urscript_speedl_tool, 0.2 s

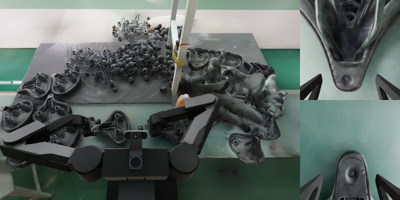R 37 1115 425, -4 100 -2, -22 1 98, 77. L -362 1117 434, 35 93 7, 15 2 -99, 77. Camera 1166, 1 86 51, 100 -1 0

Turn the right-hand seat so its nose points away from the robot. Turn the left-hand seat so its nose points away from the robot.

speedl(in_tool([-0.004, -0.002, 0.030, -0.01, 0.00, 0.00]), a=5) # right
rq_move(56) # right
speedl(in_tool([-0.008, -0.002, 0.017, 0.00, 0.00, 0.00]), a=5) # left
rq_move(56) # left
